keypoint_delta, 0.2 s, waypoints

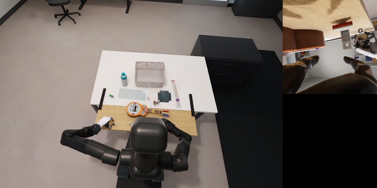R 6 1210 418, -77 38 51, -60 -15 -79, 42, tips -17 90 168, -16 153 178, -33 104 137, -39 104 115, -53 104 115. L -253 1258 426, 68 70 -20, 30 -1 96, 33, tips 42 105 149, 42 165 146, 50 116 106, 63 116 91, 86 113 82. Camera 1286, 2 86 52, 100 -2 0

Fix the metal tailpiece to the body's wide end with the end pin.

R474501502492496498495505483t500501500i500499500 L500500500499500494501500503t500500500i500500500l500500500
